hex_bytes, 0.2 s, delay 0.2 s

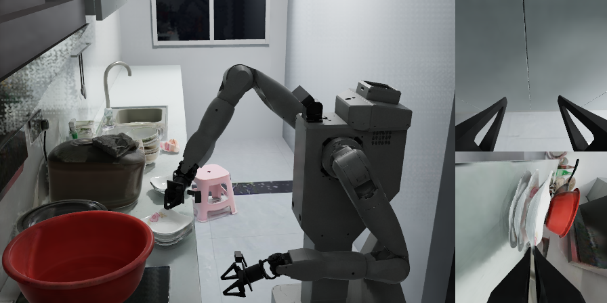R -221 825 1658, -28 32 -91, 2 -94 -33, 6. L -10 1090 1559, -93 37 -9, -9 1 100, 89. Camera 902, 0 34 94, 100 0 0

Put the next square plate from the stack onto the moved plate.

8048027FE800800800FFF800800800800800800021
